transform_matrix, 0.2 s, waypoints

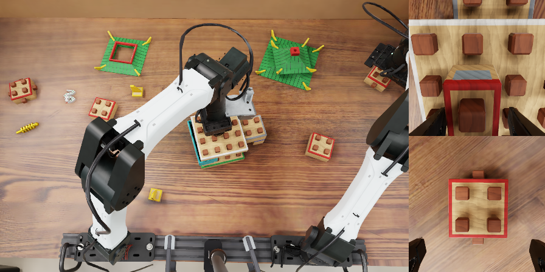R 495 -505 79, 28 -23 -93, -63 -78 0, 82. L 302 -4 120, 1 -8 -100, -97 -24 1, 48. Camera -7 14 837, 36 2 -93, 2 -100 -1
right matrix: 0.724 -0.628 0.283 0.495 -0.585 -0.778 -0.229 -0.505 0.364 0.000 -0.931 0.079; gripper: 0.082
left matrix: 0.244 -0.970 0.008 0.302 -0.966 -0.243 -0.083 -0.004 0.083 0.013 -0.997 0.120; gripper: 0.048

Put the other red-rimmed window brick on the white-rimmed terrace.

right matrix: 0.718 -0.633 0.288 0.495 -0.590 -0.774 -0.230 -0.505 0.369 -0.005 -0.930 0.079
left matrix: 0.326 -0.945 0.026 0.305 -0.941 -0.327 -0.090 0.011 0.094 0.005 -0.996 0.182; gripper: 0.049
